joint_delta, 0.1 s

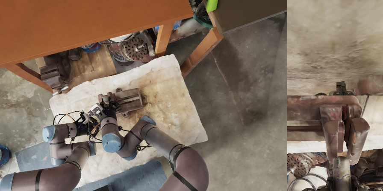R joints 118 -79 131 -186 -115 25, 487 17 187, 76 -9 -64, 12 99 0, 31. L joints 77 -64 137 -171 -139 80, 396 97 30, -8 -76 -64, 99 -11 0, 0. Camera 198 -67 1452, 19 -8 -98, -36 -93 1

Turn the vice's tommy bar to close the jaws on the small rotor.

R500500500500500500469 L496382453662501494499
